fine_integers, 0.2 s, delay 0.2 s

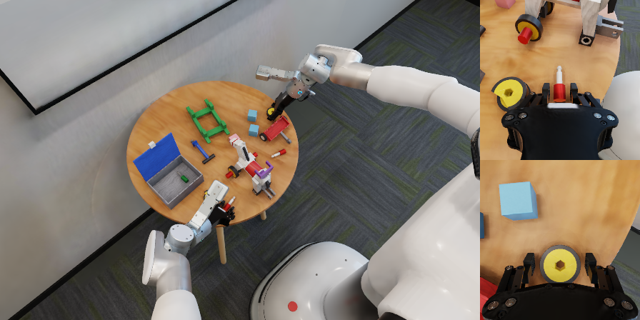R 621 -212 18, 35 24 -91, 55 -84 0, 56. L 438 154 18, 21 -74 -64, -96 -27 -1, 28. Camera 134 358 932, 38 -33 -86, -64 -77 0
62131,-21223,1816,-28250,-8411,-6266,5614,43792,15437,1757,19636,-14900,9196,2790

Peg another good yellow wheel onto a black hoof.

62201,-21191,1790,-28278,-8474,-6332,0,43801,15324,1614,19578,-14848,9192,0
